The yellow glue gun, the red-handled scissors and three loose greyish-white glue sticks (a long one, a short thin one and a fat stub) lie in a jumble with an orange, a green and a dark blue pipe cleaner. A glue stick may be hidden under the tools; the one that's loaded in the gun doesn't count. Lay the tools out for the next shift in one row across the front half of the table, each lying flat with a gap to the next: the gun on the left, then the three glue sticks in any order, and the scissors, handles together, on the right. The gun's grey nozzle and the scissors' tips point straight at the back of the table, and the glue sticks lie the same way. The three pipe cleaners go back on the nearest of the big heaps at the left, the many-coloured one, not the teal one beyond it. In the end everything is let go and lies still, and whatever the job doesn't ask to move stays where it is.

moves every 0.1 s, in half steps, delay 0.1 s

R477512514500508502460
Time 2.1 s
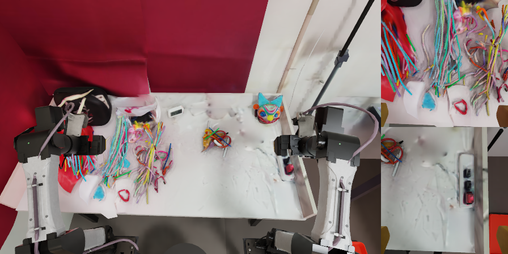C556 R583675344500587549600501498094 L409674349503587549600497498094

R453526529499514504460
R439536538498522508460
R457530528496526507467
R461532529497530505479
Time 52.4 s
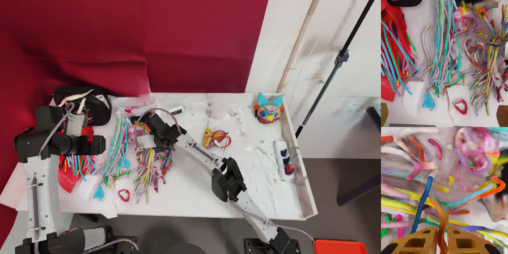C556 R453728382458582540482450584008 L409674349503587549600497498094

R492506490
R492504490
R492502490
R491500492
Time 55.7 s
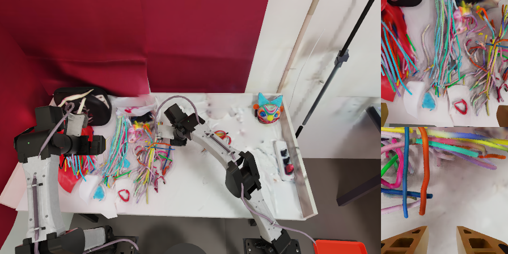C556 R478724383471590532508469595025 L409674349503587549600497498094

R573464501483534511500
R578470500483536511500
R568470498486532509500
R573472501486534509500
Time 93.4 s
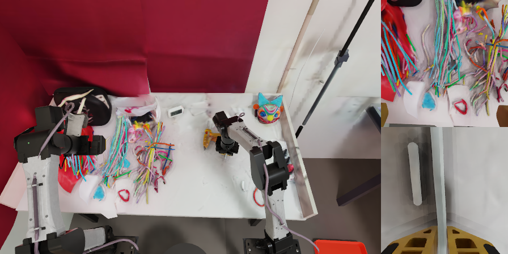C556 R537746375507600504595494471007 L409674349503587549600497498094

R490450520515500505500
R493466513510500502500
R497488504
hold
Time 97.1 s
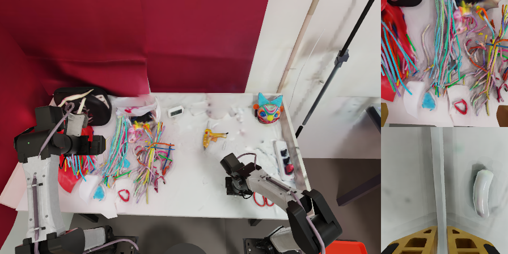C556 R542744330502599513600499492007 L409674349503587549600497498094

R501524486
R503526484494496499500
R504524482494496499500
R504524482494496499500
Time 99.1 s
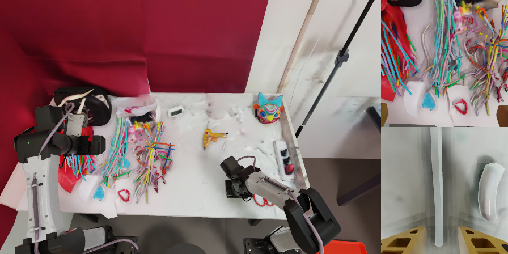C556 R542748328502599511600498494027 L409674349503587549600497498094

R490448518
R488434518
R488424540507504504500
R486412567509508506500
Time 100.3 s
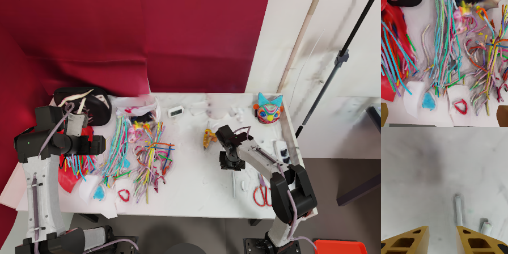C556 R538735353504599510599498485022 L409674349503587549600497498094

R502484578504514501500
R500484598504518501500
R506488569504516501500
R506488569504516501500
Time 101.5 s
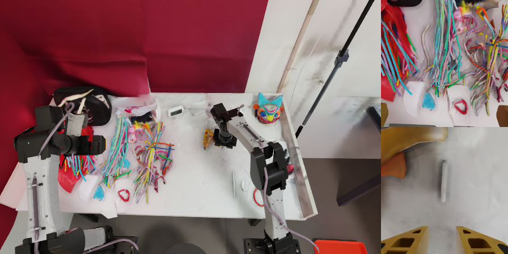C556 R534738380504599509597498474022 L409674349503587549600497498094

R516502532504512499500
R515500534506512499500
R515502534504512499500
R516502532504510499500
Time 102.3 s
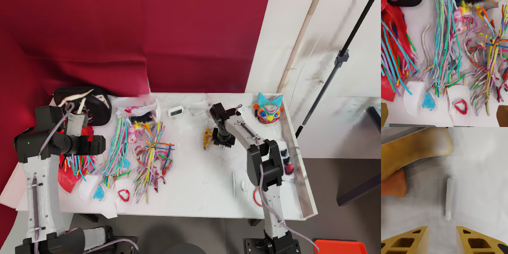C556 R533742384505600508596498472022 L409674349503587549600497498094

R516490520506510499500
R516490520504510499500
R515490517504508499500
R510494510
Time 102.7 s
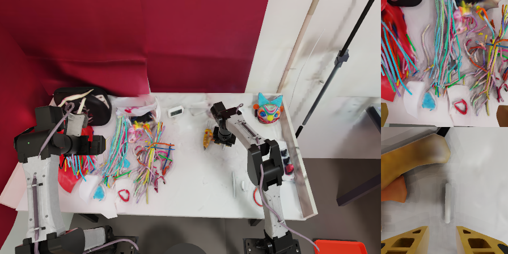C556 R534741386504599510595499470022 L409674349503587549600497498094

R506500499
hold
hold
hold
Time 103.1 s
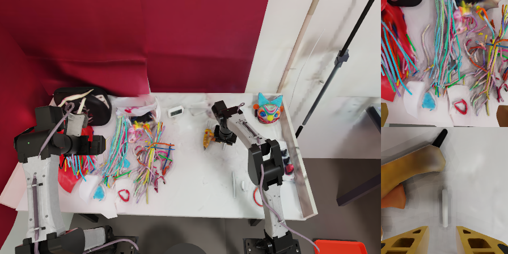C556 R535741387505599511595498468022 L409674349503587549600497498094

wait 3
R502522502
R505540507500498500500
R507548506
R509550496
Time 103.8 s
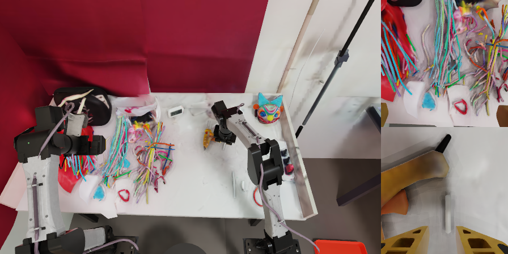C556 R535742388505599513595500468022 L409674349503587549600497498094

R508542491
R506532493
R506524493
R506522493
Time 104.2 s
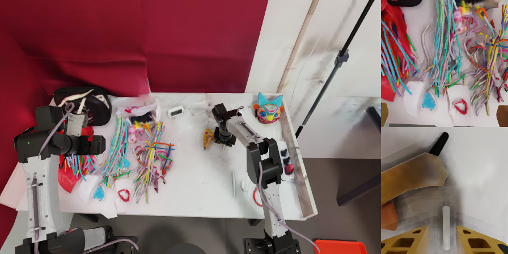C556 R536747388505599512594499467022 L409674349503587549600497498094

R506520493
R504518491
R504516491
R504516493
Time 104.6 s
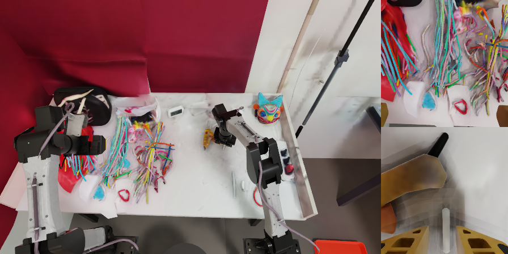C556 R536748389505599512594499467022 L409674349503587549600497498094

R504516493498496500495
R504512493498496500495
R503506495498496500494
R503502496498498500494
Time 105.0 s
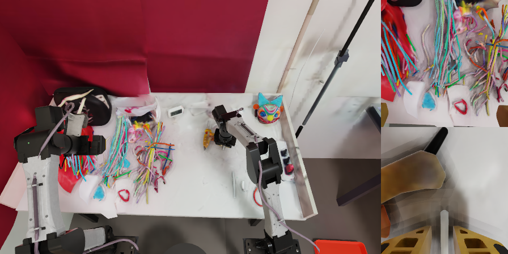C556 R536749388505599511595499468017 L409674349503587549600497498094

R503502496498500500494
R505502497498500500495
R505502497498500500495
R503502496498500500495
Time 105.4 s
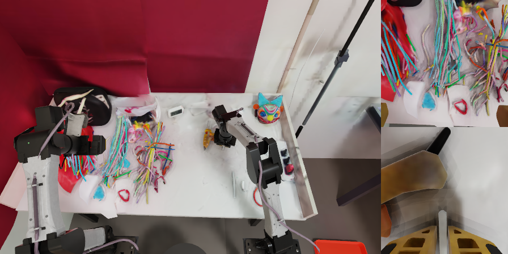C556 R536749388505599511595499469008 L409674349503587549600497498094

R503502496498500500495
R503502496498502500495
R503502496498502500495
R503502496498502500507
R500496500
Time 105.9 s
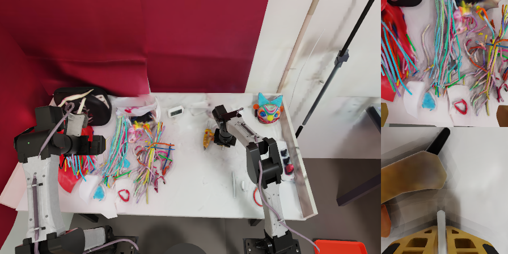C556 R536749388505599511595499469005 L409674349503587549600497498094

R499492504
R498480510
R492468519
R489446516508500502500
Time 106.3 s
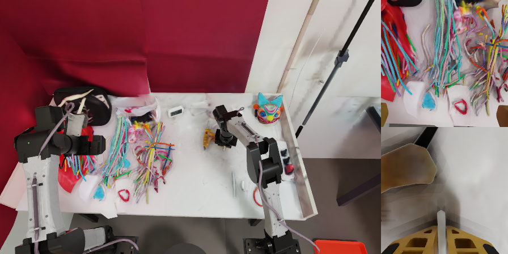C556 R537749386506600507595496469006 L409674349503587549600497498094

R488424508511500504500
R487430512513500505500
R486432520515500505500
R483432525519500506500
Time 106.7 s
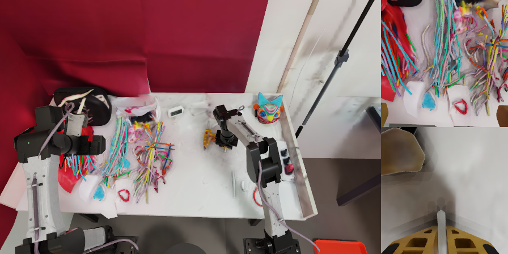C556 R538748384508600502595493469006 L409674349503587549600497498094

R482432527521500506500
R482436527519500506500
R485436523519500506500
R485442523517500506500
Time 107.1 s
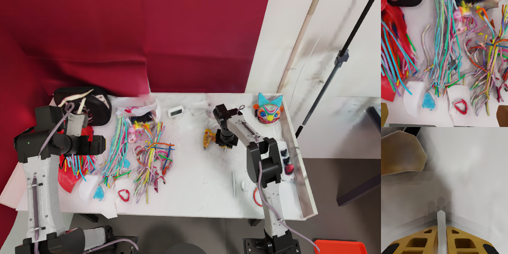C556 R538746385507600504595494469006 L409674349503587549600497498094

R489460514511500504500
R493484507
R496504497
R498508498
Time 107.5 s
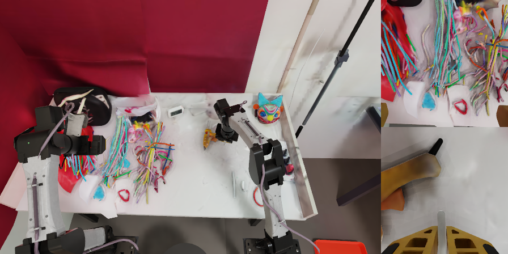C556 R537739388505599511595499469006 L409674349503587549600497498094

R498508498
R498508498
R498508498
R498508498
R498508498
R498508498
R498508498
R498508498
R496506469498494500500
R493506437498490500500
R492500412498486500500
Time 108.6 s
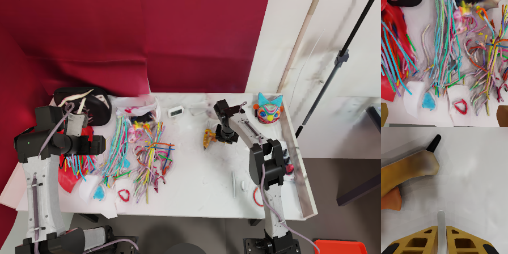C556 R537741385505599510595498469006 L409674349503587549600497498094

R487480414504484501500
R488472418507482504500
R491478416505482503500
R494486413504482501500
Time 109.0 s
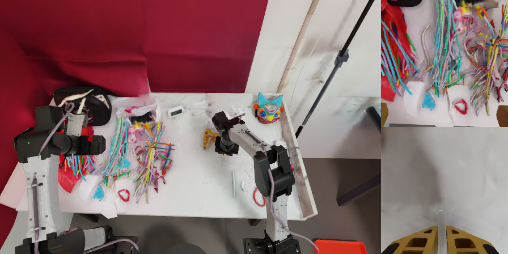C556 R536741371505599510597498475006 L409674349503587549600497498094

R492490411502482500500
R492492412502482500500
R492490412504482503500
R493492415504482503500
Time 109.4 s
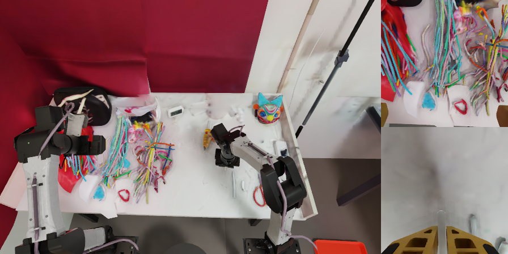C556 R534740356504599510599497483006 L409674349503587549600497498094

R495494417504484503500
R495496444502488502500
R497510454502490500500
R498522461502492500500
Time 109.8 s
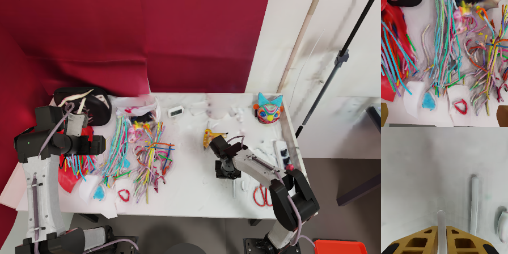C556 R533739344503599511600498491006 L409674349503587549600497498094

R498528459500492500500
R501522465
R501516474502496502500
R502510480
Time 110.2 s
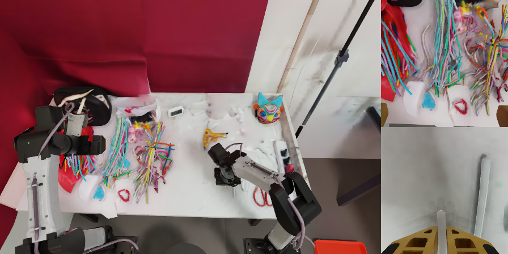C556 R532743338503599510600498495006 L409674349503587549600497498094

R500510488
R500512492
R501516494
R501514494
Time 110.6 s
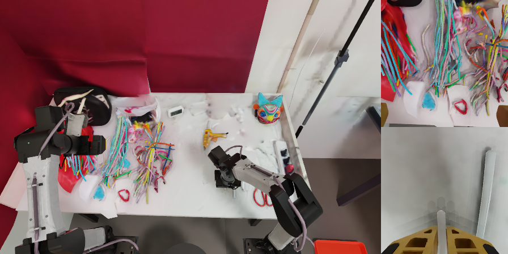C556 R532745337502599512600498495006 L409674349503587549600497498094

R502516492
R504518493
R504518491
R504518491
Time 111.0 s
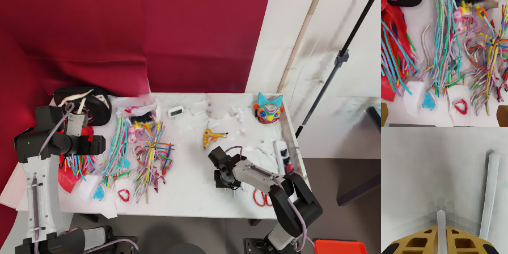C556 R532746338501599513600499495006 L409674349503587549600497498094

R504516491
R504516491
R504514491498498498521
R504514491498498498521
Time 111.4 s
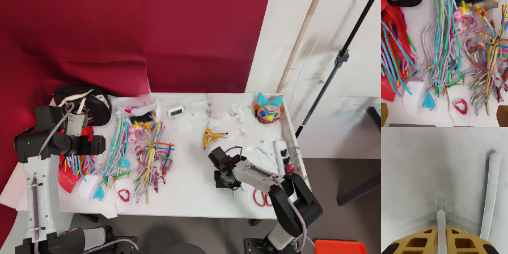C556 R532746338501599513600499495010 L409674349503587549600497498094

R504512491496500497511
R503508496
R502504498
hold
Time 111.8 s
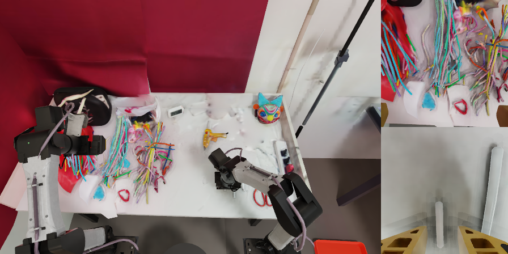C556 R532747337502599512600499496026 L409674349503587549600497498094

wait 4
R500496502
R497492505
R494480509
R491468514
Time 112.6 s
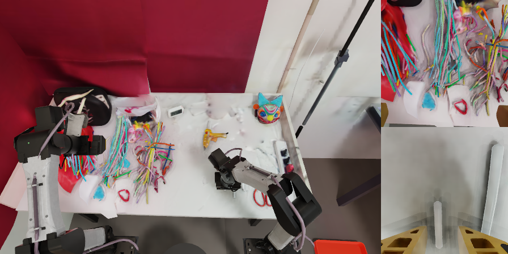C556 R533748336503599510600498495026 L409674349503587549600497498094

R486446520505500503500
R486432518507500504500
R491414525507510507500
R494398538510520512500
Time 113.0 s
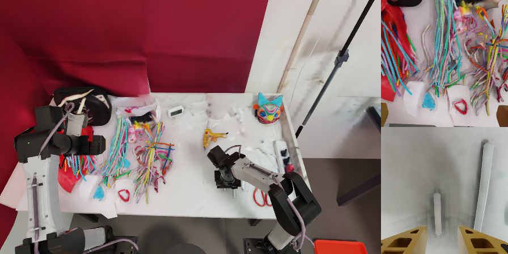C556 R533743336505600507600495495026 L409674349503587549600497498094

R496410560514534519500
R500434569514544523500
R504458570507550524529
R502472570501550523529
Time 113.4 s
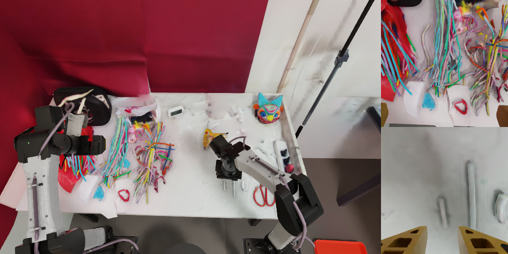C556 R533733343501599511598501480034 L409674349503587549600497498094

R499484573498550522513
R501488574496552522500
R501486574496552522500
R501482574498552522500
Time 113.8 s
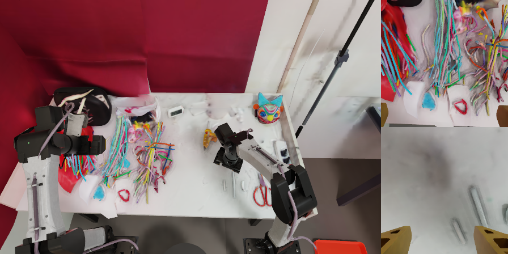C556 R534733354495599510589508456054 L409674349503587549600497498094

R501482574498552522500
R503484574496554522500
R503484574494554521500
R503486574494554521500
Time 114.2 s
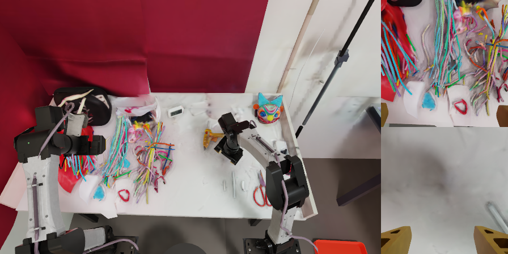C556 R534732365490599509574514434054 L409674349503587549600497498094

R503484574494554521500
R503484574493554523500
R505484575493554523500
R505486575492554521500
